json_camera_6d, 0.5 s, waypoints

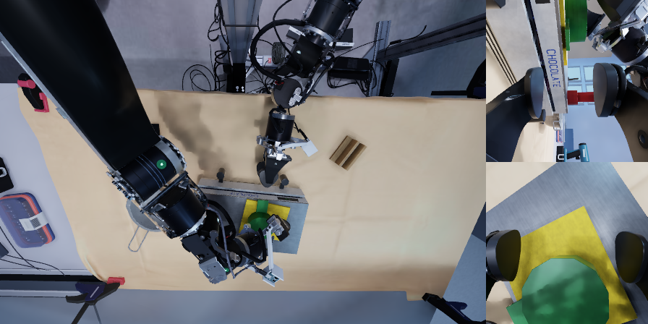R 77 191 523, 61 8 79, -60 70 39, 89. L 54 39 484, -13 94 32, -2 32 -95, 46. Camera 553, -2 32 -95
{"right": {"position": [0.077, 0.191, 0.523], "rotation": [0.521, 0.711, -0.473, -0.601, 0.699, 0.388], "gripper": 0.089}, "left": {"position": [0.054, 0.039, 0.484], "rotation": [0.991, 0.131, 0.022, -0.021, 0.318, -0.948], "gripper": 0.046}}

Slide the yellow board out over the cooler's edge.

{"right": {"position": [0.080, 0.162, 0.518], "rotation": [0.536, 0.713, -0.452, -0.601, 0.698, 0.389], "gripper": 0.089}, "left": {"position": [0.054, 0.039, 0.484], "rotation": [0.991, 0.131, 0.022, -0.021, 0.318, -0.948], "gripper": 0.045}}
